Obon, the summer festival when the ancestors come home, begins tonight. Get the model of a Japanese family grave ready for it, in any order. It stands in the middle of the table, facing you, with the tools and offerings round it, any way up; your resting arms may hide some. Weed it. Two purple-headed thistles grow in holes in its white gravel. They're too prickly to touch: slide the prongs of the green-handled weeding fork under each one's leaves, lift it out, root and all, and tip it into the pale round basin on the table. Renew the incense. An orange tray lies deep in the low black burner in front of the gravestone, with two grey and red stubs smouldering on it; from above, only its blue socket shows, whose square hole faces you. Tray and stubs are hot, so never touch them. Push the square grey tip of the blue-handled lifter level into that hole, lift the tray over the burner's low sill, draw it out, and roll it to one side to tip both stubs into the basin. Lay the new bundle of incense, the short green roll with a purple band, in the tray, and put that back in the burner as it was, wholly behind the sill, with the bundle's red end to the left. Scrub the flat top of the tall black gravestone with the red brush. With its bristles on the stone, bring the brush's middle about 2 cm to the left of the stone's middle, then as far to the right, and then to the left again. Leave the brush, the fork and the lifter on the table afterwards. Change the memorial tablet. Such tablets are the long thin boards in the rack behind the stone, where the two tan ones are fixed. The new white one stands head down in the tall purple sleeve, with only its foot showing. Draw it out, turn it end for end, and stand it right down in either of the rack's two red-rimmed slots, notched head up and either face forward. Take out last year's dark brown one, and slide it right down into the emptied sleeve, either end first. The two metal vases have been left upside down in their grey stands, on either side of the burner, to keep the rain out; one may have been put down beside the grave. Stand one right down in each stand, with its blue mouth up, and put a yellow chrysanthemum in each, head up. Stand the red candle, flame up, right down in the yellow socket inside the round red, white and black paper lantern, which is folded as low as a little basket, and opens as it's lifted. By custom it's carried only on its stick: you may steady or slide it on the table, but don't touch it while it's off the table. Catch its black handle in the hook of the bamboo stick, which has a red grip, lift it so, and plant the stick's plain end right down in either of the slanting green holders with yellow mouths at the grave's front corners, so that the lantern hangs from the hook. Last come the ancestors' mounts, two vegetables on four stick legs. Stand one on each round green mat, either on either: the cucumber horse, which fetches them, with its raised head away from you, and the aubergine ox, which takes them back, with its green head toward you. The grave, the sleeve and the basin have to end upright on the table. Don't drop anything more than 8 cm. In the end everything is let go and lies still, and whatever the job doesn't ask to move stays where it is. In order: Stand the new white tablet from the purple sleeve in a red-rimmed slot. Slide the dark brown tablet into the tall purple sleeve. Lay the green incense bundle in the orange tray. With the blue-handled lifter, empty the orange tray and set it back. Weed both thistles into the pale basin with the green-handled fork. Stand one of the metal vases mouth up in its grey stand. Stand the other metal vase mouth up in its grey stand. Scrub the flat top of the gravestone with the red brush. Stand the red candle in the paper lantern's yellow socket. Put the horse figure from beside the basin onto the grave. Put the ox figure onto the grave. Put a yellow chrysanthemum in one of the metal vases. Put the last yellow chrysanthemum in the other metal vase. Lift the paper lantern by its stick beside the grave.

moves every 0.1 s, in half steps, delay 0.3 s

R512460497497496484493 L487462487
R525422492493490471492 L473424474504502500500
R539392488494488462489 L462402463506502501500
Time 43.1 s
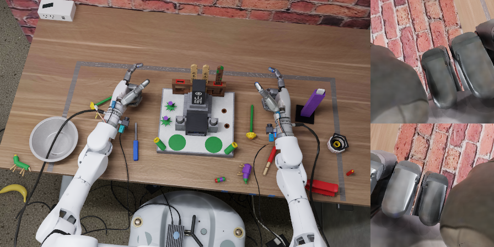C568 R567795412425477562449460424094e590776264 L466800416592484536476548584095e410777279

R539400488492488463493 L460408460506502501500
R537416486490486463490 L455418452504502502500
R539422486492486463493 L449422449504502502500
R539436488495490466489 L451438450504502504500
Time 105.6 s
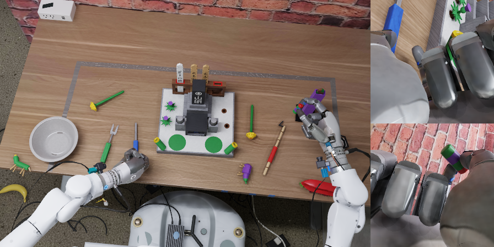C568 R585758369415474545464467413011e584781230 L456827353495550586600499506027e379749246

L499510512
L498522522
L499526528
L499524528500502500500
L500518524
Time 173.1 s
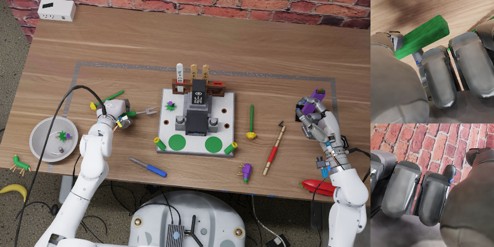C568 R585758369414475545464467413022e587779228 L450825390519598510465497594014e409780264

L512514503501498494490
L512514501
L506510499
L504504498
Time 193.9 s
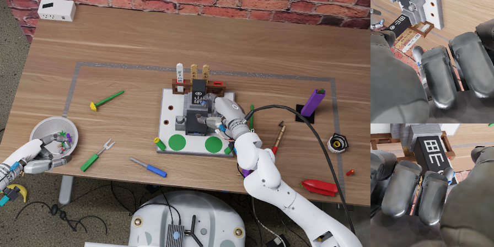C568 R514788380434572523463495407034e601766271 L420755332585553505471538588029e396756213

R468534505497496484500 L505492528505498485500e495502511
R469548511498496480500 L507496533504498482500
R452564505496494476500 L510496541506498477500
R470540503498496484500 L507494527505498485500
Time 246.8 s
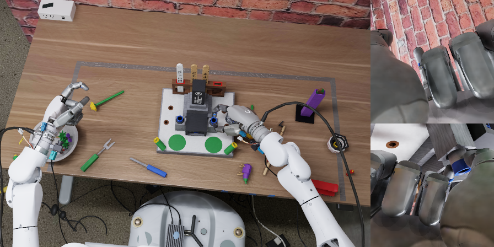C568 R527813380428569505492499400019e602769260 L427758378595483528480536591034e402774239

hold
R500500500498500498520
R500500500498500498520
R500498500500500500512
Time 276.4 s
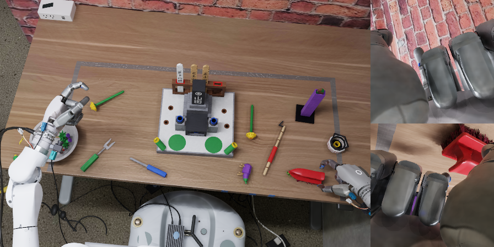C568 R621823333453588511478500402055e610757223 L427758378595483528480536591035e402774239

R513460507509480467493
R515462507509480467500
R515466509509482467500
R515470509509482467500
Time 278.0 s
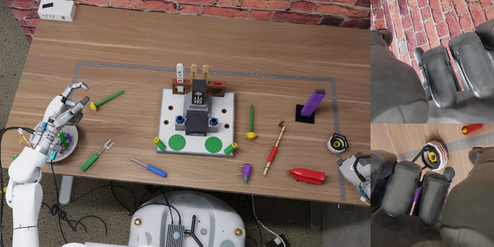C568 R639813336540589524536509407029e612750216 L427758378595483528480536591035e402774239

R496516500502488482500
R494512503503490486500
R494512503503490488500
R494512503503490488500
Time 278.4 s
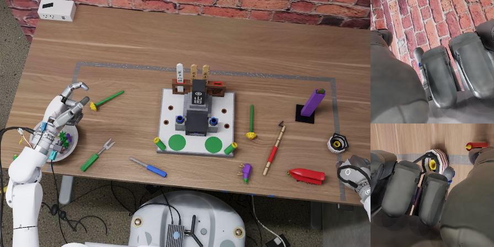C568 R642817336554578531547503412029e611749212 L427758378595483528480536591035e402774239

R494512503503490488500
R492508503503492490500
R492504503502494496500
R490500503
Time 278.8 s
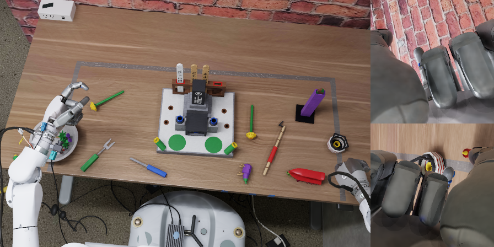C568 R643819336559572536552499415029e611748211 L427758378595483528480536591035e402774239

R494496505
R494496505
R494496503
R494498503
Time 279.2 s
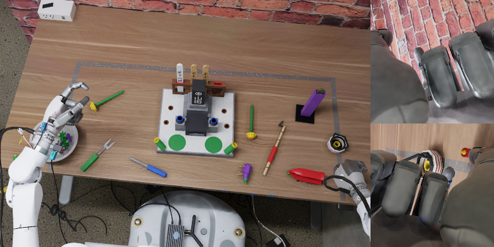C568 R642820336560571537553499416029e611748211 L427758378595483528480536591035e402774239

R494498503
R494496505
R494496505
R494496505
R494496503
R494496503
R496496502
R496496504
R503508510
R509520515
R514524517
R514522517
R509516515
R507514513
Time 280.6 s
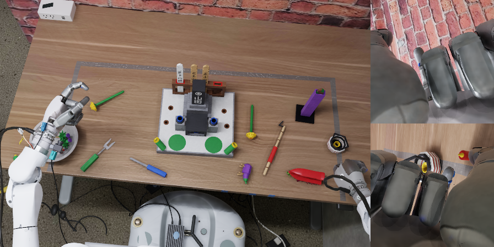C568 R645824338559572537554499416029e611749213 L427758378595483528480536591035e402774239

R505508510
R503506508
R501502506502500500495
R499498506502500500495
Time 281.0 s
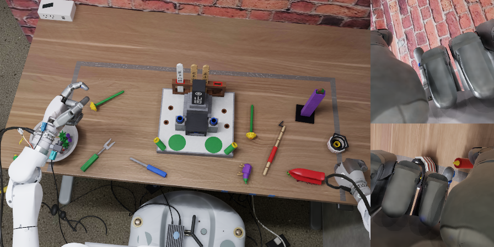C568 R646827339559572537554499416029e612750216 L427758378595483528480536591035e402774239

R498496504502500500493
R498498502500498500493
R496498502500498500493
R496498502500500500494
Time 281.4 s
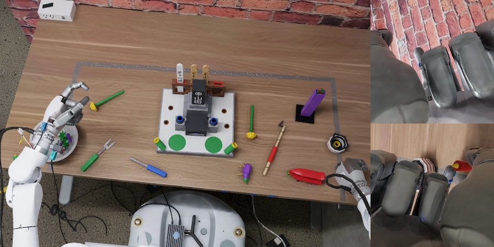C568 R647827340560571537554499416019e612750216 L427758378595483528480536591035e402774239

R496498502500500502495
R494498503
R496498502
hold
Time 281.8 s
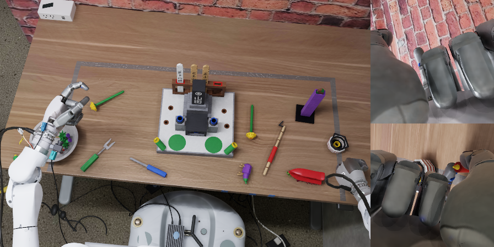C568 R647827340560571537553499415008e612750216 L427758378595483528480536591035e402774239

R498498502
R498498502500500500495
R498498502500500500495
R498498502500500500495
R496498502500498500507
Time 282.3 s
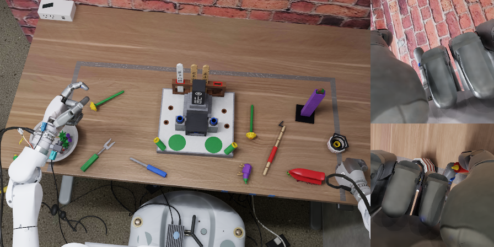C568 R647828340559571537554499416008e612750216 L427758378595483528480536591035e402774239

R496498502
R496482502
R498468500
R498446502
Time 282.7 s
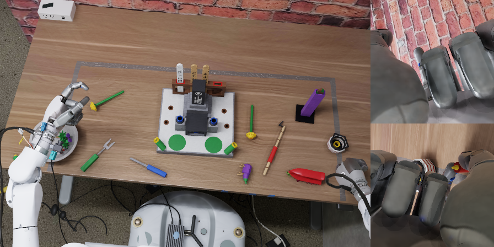C568 R647827340559571537554499416008e612749216 L427758378595483528480536591035e402774239

R498438502
R498458502
R498484502
R496500498
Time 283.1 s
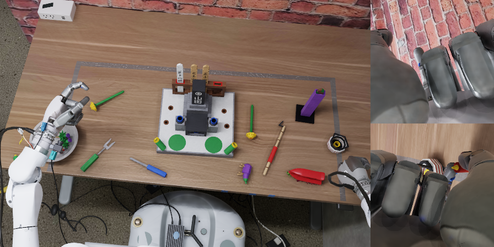C568 R647819340559572537554499416008e613747215 L427758378595483528480536591035e402774239

R496500500
R496500500
R496498500
R496498500
R494500501
R496498502
R496498502
R496498500
R496498500
R496498500
R496498502
R496498502
R485498530507494493500
R473496557515486487500
R469496553513486489500
R471498553511488489500
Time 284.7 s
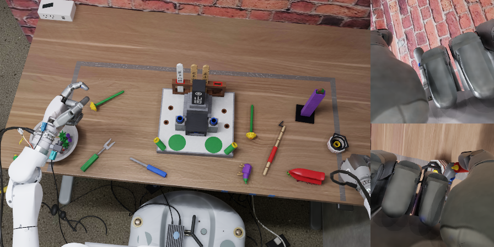C568 R646817343561568541556500417008e614747216 L427758378595483528480536591035e402774239

R473498559513488487500
R472498561513488489500
R483498536508494495500
R489500529506494495500
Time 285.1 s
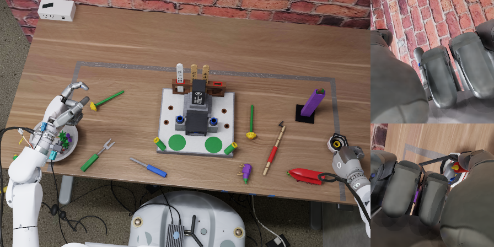C568 R641817354563558552563501422008e614748220 L427758378595483528480536591035e402774239

R491502531507494493500
R487504531507494493500
R489502527506494495500
R492500521504494496500
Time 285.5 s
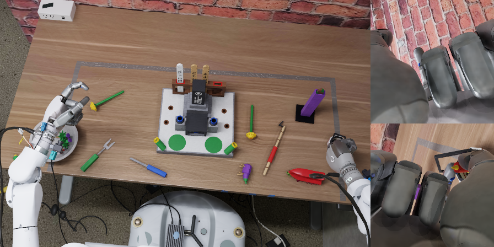C568 R638817360563553557566502425008e614750223 L427758378595483528480536591035e402774239

R498502516
R499508512504498498500
R499510512
R497512510502498500500
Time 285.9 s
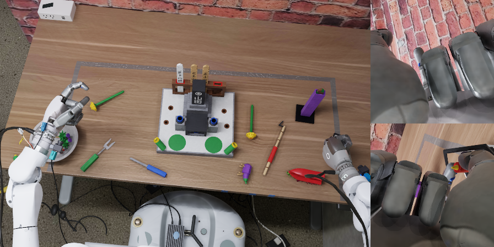C568 R637818363562550560569502427008e614752226 L427758378595483528480536591035e402774239

R499510510
R501504508
R500500504
R498498502
